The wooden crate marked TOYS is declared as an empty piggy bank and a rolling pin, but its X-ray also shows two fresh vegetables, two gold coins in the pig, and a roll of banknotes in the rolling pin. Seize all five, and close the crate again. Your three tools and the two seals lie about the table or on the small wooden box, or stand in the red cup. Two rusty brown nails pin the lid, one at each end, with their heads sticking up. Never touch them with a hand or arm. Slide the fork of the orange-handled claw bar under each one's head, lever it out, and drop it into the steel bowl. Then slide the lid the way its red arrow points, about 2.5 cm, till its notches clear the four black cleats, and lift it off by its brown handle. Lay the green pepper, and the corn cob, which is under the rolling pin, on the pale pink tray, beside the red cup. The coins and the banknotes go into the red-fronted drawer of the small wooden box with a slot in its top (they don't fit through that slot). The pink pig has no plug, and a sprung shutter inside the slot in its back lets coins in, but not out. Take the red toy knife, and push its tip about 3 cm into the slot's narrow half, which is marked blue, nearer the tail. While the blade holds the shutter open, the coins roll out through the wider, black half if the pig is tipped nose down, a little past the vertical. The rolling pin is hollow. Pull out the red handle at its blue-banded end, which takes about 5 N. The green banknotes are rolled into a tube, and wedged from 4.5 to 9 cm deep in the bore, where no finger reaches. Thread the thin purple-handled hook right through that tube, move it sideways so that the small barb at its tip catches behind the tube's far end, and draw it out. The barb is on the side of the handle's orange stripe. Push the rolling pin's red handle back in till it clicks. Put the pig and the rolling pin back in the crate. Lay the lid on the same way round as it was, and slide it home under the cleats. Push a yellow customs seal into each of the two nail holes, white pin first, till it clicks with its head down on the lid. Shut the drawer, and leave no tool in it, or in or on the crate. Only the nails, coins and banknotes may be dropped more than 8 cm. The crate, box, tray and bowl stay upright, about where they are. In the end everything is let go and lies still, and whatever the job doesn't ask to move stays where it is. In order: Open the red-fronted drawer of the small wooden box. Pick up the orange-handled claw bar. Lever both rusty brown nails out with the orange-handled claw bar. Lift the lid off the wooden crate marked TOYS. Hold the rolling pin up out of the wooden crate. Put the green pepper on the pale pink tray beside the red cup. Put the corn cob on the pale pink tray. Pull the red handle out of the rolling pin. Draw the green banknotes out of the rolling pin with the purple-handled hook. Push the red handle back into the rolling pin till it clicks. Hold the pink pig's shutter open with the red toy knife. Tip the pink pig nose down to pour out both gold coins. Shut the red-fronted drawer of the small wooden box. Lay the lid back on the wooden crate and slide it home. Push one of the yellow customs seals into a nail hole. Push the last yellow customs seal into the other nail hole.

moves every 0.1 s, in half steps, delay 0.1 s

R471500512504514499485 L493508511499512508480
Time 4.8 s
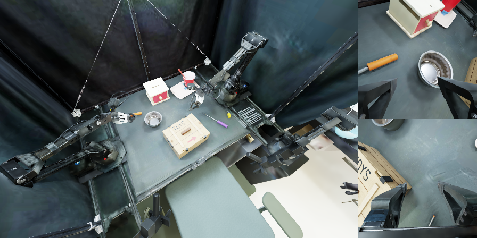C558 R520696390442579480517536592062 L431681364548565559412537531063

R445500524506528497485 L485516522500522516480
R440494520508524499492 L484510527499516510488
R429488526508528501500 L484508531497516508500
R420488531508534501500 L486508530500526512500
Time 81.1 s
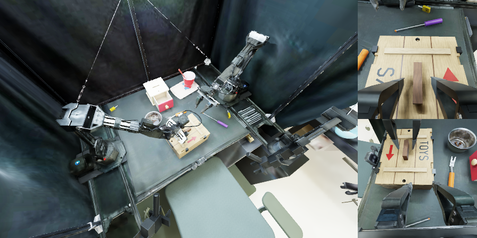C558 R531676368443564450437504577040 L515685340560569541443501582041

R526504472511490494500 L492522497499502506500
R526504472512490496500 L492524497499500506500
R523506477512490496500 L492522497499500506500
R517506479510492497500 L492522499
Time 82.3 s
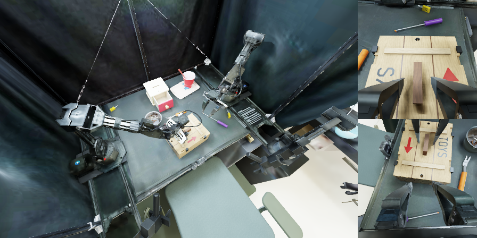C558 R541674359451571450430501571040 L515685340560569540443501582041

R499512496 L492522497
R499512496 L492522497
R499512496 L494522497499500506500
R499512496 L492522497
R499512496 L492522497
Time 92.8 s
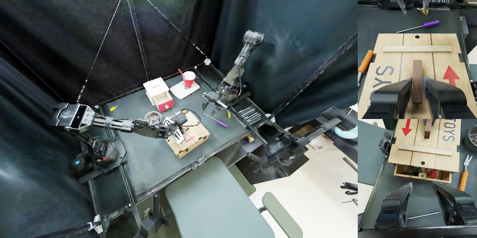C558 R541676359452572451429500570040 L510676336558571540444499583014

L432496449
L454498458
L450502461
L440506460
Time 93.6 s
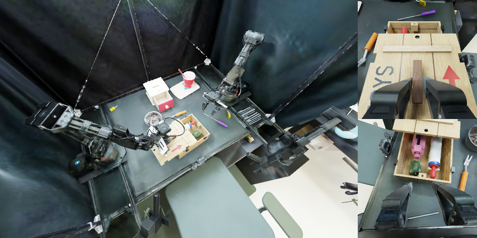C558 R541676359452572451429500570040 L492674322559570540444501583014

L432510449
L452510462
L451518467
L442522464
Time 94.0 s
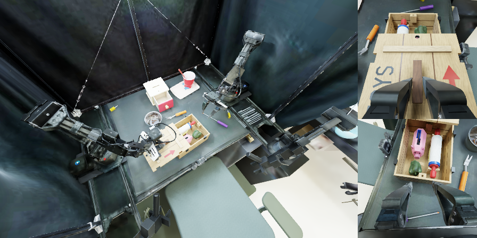C558 R541676359452572451429500570040 L483674315560570539444502583014

L433524453
L432534449505502503490
L433540455505502503490
L434544459507502505490
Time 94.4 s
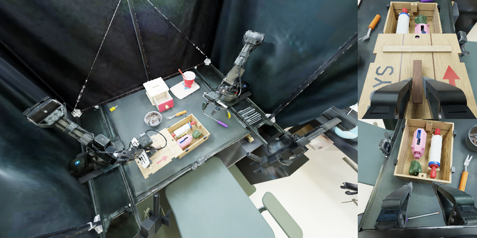C558 R541676359452572451429500570040 L472677307559571539443503582014

L449560471507502505490
L463578481507502505490
L477566493509502505490
L486570500509504505490
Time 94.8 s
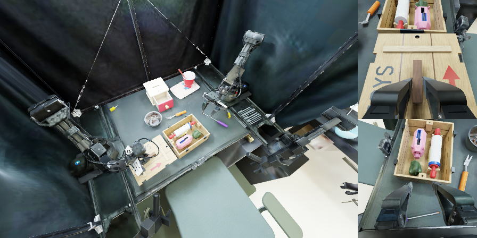C558 R541676359452572451429500570040 L464686301559571539442503582014

L492576503509504505490
L493572507509504507490
L491564507507504507490
L491558509507502505490
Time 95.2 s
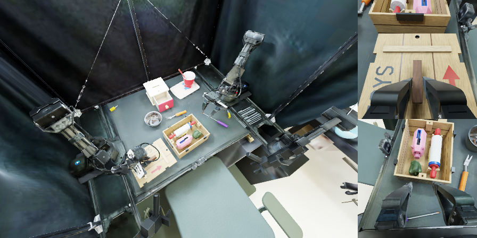C558 R541676359452572451429500570040 L464696299559571539443503582014

L491552511507502505490
L490544512509502505490
L490532514509502505490
L488530514507500505490
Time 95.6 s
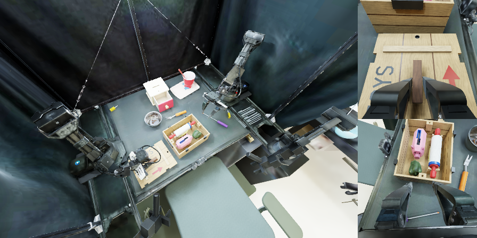C558 R541676359452572451429500570040 L464702299559571539443503582014

L488530512507500505490
L488530514507500505490
L490530512507502505490
L488530514507502505490
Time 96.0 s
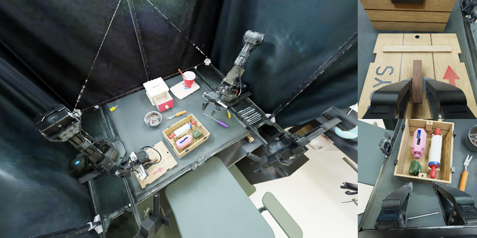C558 R541676359452572451429500570040 L465705299559570539443503582014

L488528516507500505490
L488520514507500505490
L486516516507500505490
L486514514507500505490
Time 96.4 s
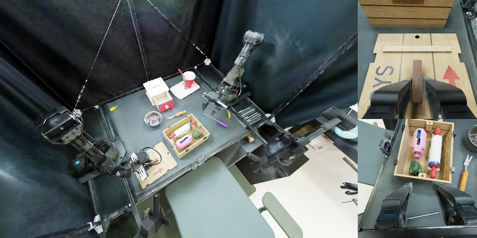C558 R541676359452572451429500570040 L465707299560570538444503583014

L486514514507500505490
L486514514507500505490
L486514514507500505490
L486514514507498505490
L486514514507498505490
L486512514506500503490
L486512514505500505490
L486512514507500505490
L486512512505500505490
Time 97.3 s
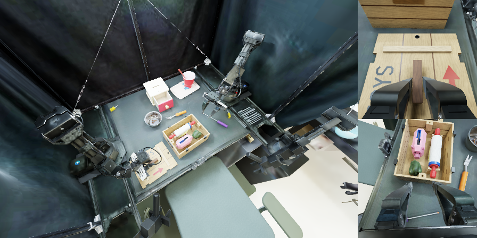C558 R541676359452572451429500570040 L465707299560570539444502583014

L486512512505500505490
L486512514505498505490
L486512514505498505490
L488512514505498503490
L488512512505500503490
L488512512505500503490
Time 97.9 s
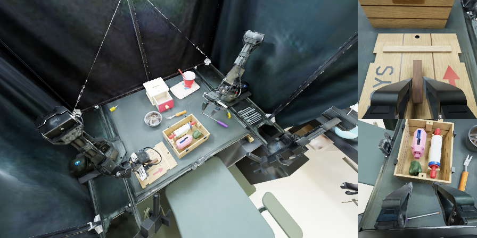C558 R541676359452572451429500570040 L465707299560570539444502583014

L488512512507500505490
L486512512505500505490
L486512514505500505490
L488512512505498505490
L486512514507498505490
L486512512505498505490
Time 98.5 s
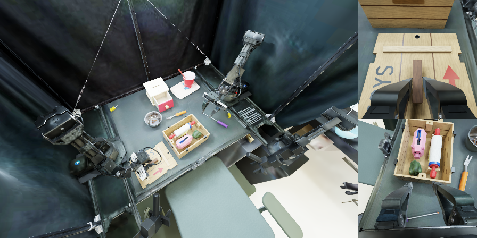C558 R541676359452572451429500570040 L465707299560570539444502583014

L488512512505498503490
L488512512505500503527
L488512512505500505527
L488512512507500505521
L488510512505498505500
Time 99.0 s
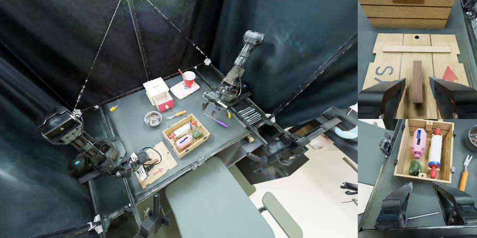C558 R541676359452572451429500570040 L465707299560570539444503583037

L488510512505500505500
L490510512506500503500
L493480509504500501500
L497452506
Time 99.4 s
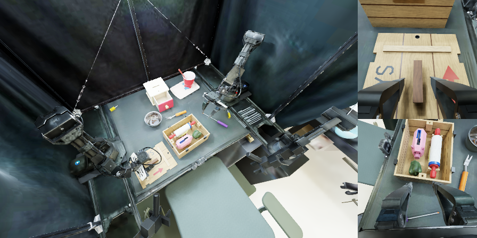C558 R541676359452572451429500570040 L465707299560570539444502583039

L509432519
L517428536501496504500
L532426558501494506500
L544426569501494508500
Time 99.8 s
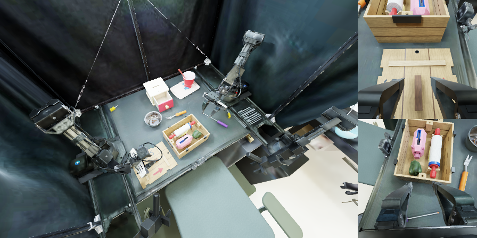C558 R541676359452572451429500570040 L468694302560571538445501583039

L548446568499496510500
L549466564499496510500
L541482551499498510500
L543494550499498510500
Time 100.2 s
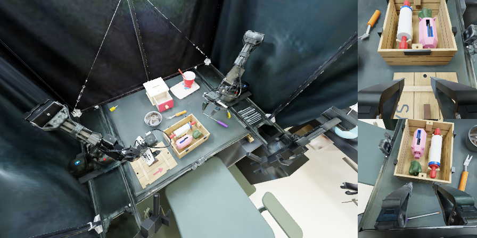C558 R541676359452572451429500570040 L477683314556573540444498582039

L548502554499498510500
L550508556499498510500
L550510558499498510500
L552510557499500510500
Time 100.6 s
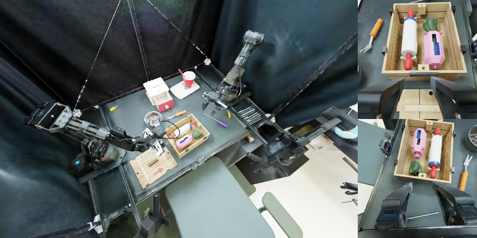C558 R541676359452572451429500570040 L485681324553575540443496582039

L552512557499500510500
L552514557497498510500
L554518555497498510500
L550518552497498510500
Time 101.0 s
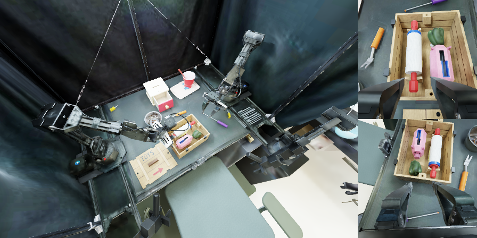C558 R541676359452572451429500570040 L495681334549578540443493582039

L533516534497500506500
L528516526497500506500
L528516524
L526516525
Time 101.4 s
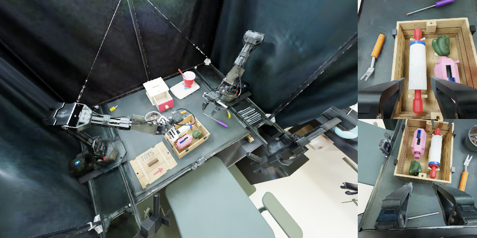C558 R541676359452572451429500570040 L501682341546579539444492582039

L521516521499500506500
L519514518
L514514514
L512514510
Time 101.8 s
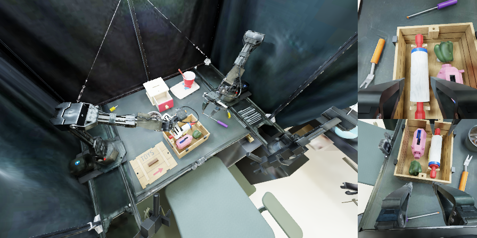C558 R541676359452572451429500570040 L505683345545580539444491582039

L512514510
L512514510
L510514511499500504500
L507514507
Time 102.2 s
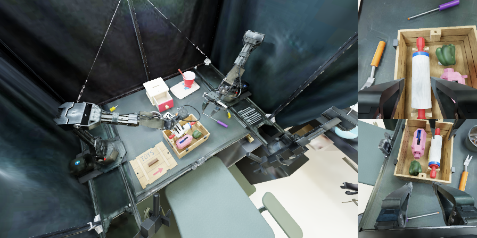C558 R541676359452572451429500570040 L507683347544581539444491582039

L504510501
L500510500
L500512498
L500512498
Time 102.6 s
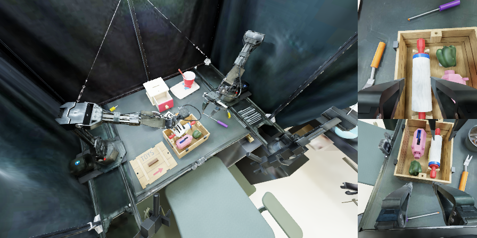C558 R541676359452572451429500570040 L508683348544581539444491582039

L500510500
L498512500
L500512498
L500512498
L500512500
L500512498
L500512498
L500508498
L500504498
L500504498
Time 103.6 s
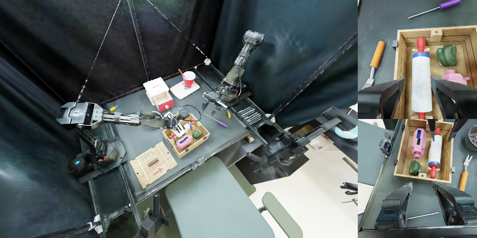C558 R541676359452572451429500570040 L508684348543581539444491582039

L500504498
L500504500
L500504498
L500504500
L500504498
L500504500
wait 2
L500504498
L500504498
L497518496500500502513
L495532493498500502513
L495542491499500504507
L496544488
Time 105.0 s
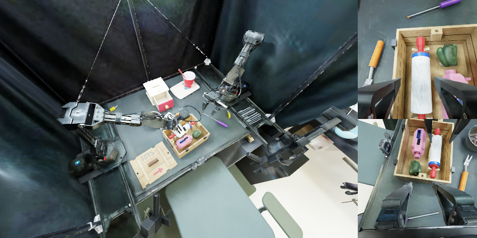C558 R541676359452572451429500570040 L508686348543581539444491582051

L497542490
L497540490
L495536493
L495528493
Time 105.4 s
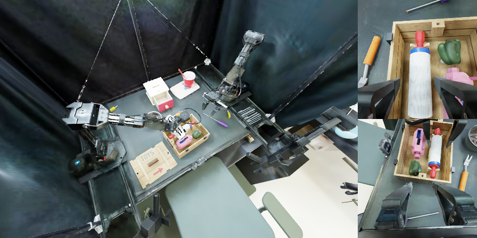C558 R541676359452572451429500570040 L508692348543582539443491582052

L493524493
L495522493498500500500
L495526493
L493528493
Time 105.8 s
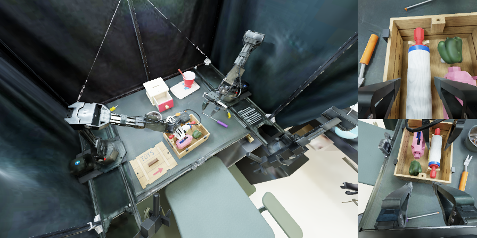C558 R541676359452572451429500570040 L509695348543582539443491582052

L493524493
L493518495
L493514493
L493512493
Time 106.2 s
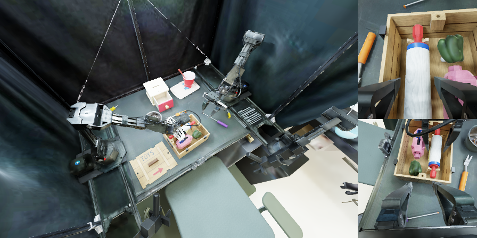C558 R541676359452572451429500570040 L509697348543581539443491582052

L493510495
L493510493
L493510493
L493508495
L491512495
L491510493
L493508493
L493510493
L493510493
L491510495
L493508495
L493508495
L493508495
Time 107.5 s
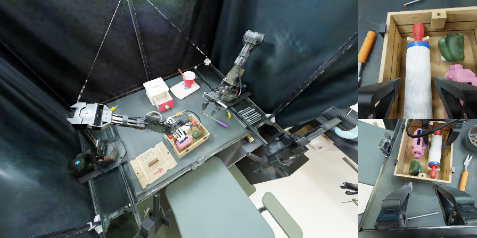C558 R541676359452572451429500570040 L508697347543582539443491582052

L495506497
L497506496
L495506497
L497504494
L497504494
L495504497
L495506497
L495504497
L497504494
R500500500500500500521 L497506494500500502460
R500500500500500500521 L495504497500500500460
R500500500500500500512 L498504498500500500461
L496504499500500500461
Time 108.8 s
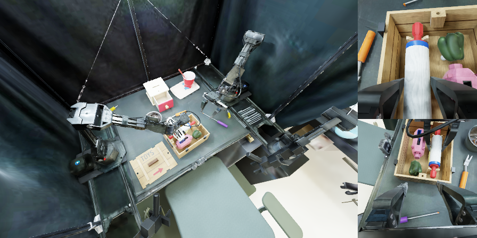C558 R541676359452572451429500570060 L508698347543582539443491582039

L497504496500500500461
hold
L500478498
L504454499500500498490
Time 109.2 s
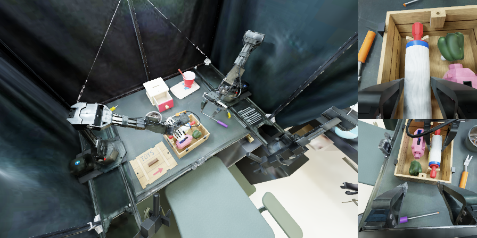C558 R541676359452572451429500570061 L508698347543582539444491582039

L504434499
L508420499499500494490
L506408497499500494490
L505400495501500494490
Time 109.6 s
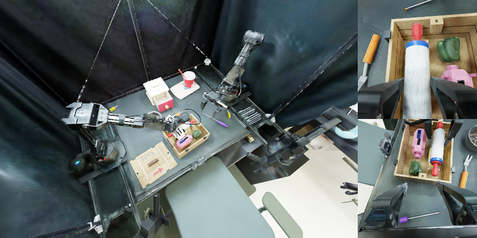C558 R541676359452572451429500570061 L508690347542583538444490582039

L505424495501500494490
R491506493507500489500 L503430475499504494490
R482512486513498476500 L497432452497510494490
R478514489513500474500 L499434448497512492490
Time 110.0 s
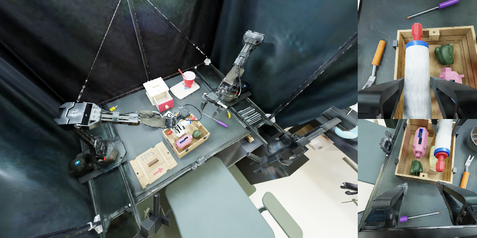C558 R540677358455575452427500569061 L507680345542583538444491583039

R476510489510504472500 L496440440497512492490
R480508487511502474500 L493442432497514494490
R480508485512500472500 L487444425497516496490
R486504490507500481500 L492458445497512496490
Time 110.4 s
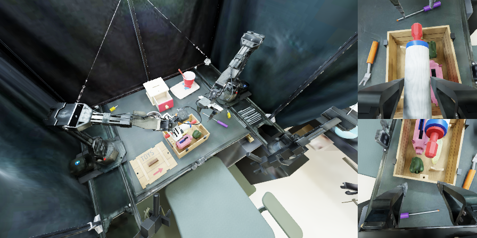C558 R537680355468585459427506569061 L505672334546583532451493587039

R486504490507500481500 L492458447497512494490
R484504486509498481500 L492454443497512494490
R480506485513498476500 L490444429497514494490
R482502490510500482500 L494456442497512496490
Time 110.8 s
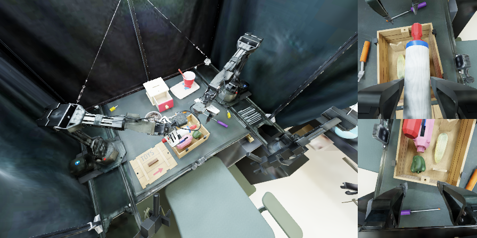C558 R535682353480591465427511568061 L503666324549583528457495590039

R485502492509500481500 L494454444497512494490
R482502488509498479500 L492448441497514494490
R480504487511498474500 L490442427497516494490
R483500492508500483500 L494454442497512494490
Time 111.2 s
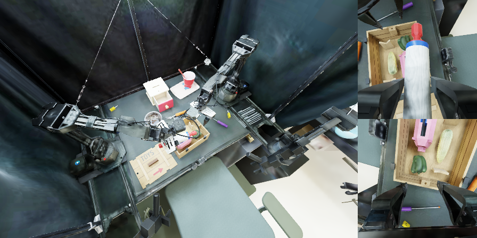C558 R532684351493595471428515568061 L501660314551583523464497593039

R484500490508498483500 L494454442497512494490
R484498488509496481500 L492454443497512494490
R484500490509498479500 L491450439497514494490
R484498490508498483500 L492456445497512494490
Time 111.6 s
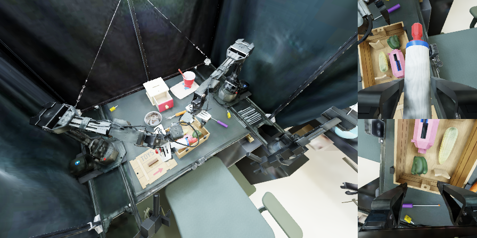C558 R530686348505597478429519568061 L500655303553583518471498596039

R489494495505500489500 L497466466497506494490
R487496492508498485500 L502474486497502494490
R482498488509498479500 L501482494
R482498488511498476500 L502484498
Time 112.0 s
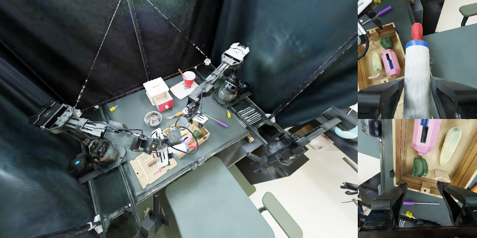C558 R528687346515598484430522568061 L499652298554583515475499597039

R487492494506500485500 L502484498
R489490493504500487500 L502484500
R489490493504500487500 L504484499
R487492494506500485500 L504484499
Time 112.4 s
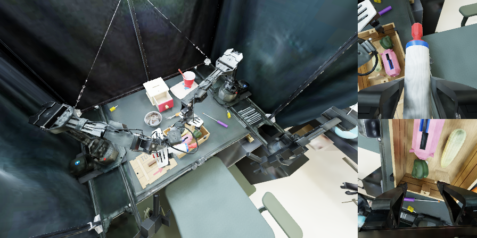C558 R526689345525596490432525569061 L499652298554583515475499597039

R487492494506500485500 L502484500
R487490494506500485500 L502484498
R489488495505500489500 L502486498
R494486499501500494500 L502486498
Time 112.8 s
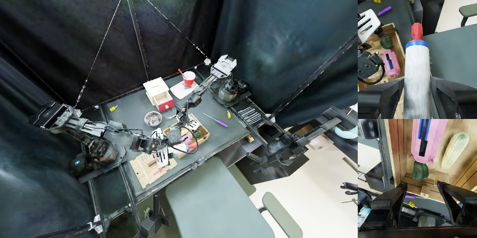C558 R525690343534594495433528569061 L499652298554583515475499597039

R496482501 L502484500
R496482503 L502486498
R496482503 L502486498
R496484503 L502486498
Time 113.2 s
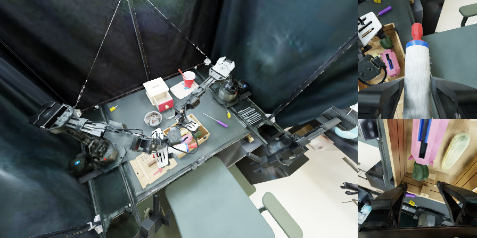C558 R524691343536593496434528569061 L499652298554583515475499597039

R498482502 L502486500
R498484502 L502484500
R498486502 L502488498
R496484501 L502490498
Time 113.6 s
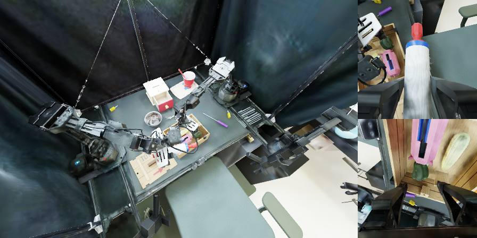C558 R524690343536593496434529569061 L499651298555582515475500597039

R498484500 L502490500
R498488502 L502490500
R500488500 L502490500
R500488500 L502490498
R500488500 L502490500
R500488500 L502492498
R498488502 L502492498
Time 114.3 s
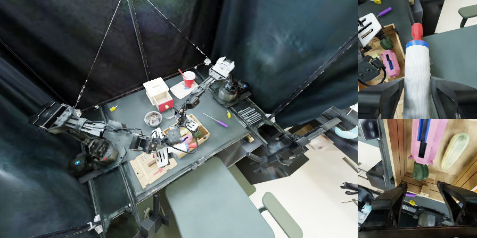C558 R524690343537593496434529569061 L499651298555582514475500597039

R498488502 L502492498
R498488500 L502494500
R500488500 L502494500
R500488500 L502494500
R500488500 L502496498
R498488500 L500494498
R500488500 L502496500
R500488500
R498488500 L500496500
R504494499
R506498499 L502496500
R508502503
R513506504
R515506504 L502496498
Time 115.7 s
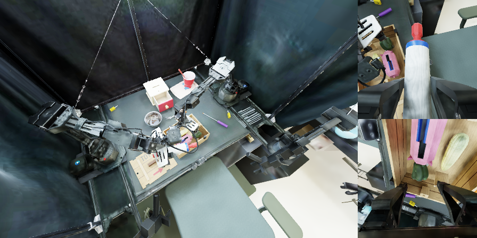C558 R524691343536593495434529570061 L499650298555582514475500597039

R514508502
R516510502
R516510500498498500500
R516510498
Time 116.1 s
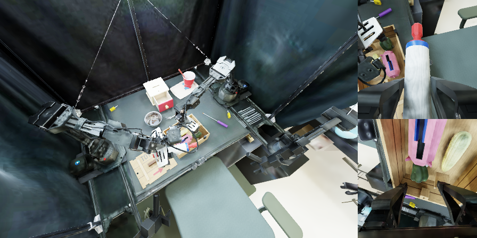C558 R525693344536593495435529570061 L499650298555582514475500597039

R516506498
R516506498
R518508497
R518510497
